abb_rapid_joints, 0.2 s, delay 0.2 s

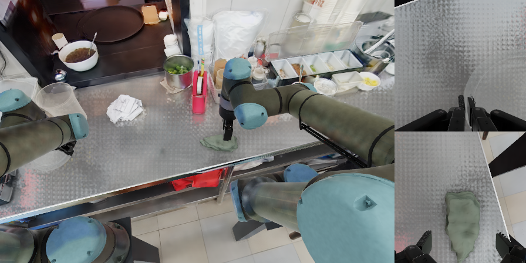R joints 88 -110 141 -122 -90 -74, 294 -186 104, -1 0 -100, -95 30 1, 87. L joints 90 -89 135 -136 -91 19, 376 439 53, 0 0 -100, 31 95 0, 7. Camera -123 32 808, 52 -13 -84, -24 -97 0
T_ROB_R: MoveAbsJ [88.3,-109.5,141.1,-122.1,-90.1,-73.9], vmax, fine, tool0;
T_ROB_R: g_MoveTo 87.3;
T_ROB_L: MoveAbsJ [89.8,-89.4,135.3,-136.3,-90.9,18.7], vmax, fine, tool0;
T_ROB_L: g_MoveTo 7.0;

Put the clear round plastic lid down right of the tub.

T_ROB_R: g_MoveTo 87.6;
T_ROB_L: MoveAbsJ [79.3,-106.7,135.4,-119.2,-90.9,25.5], vmax, fine, tool0;
T_ROB_L: g_MoveTo 0.3;
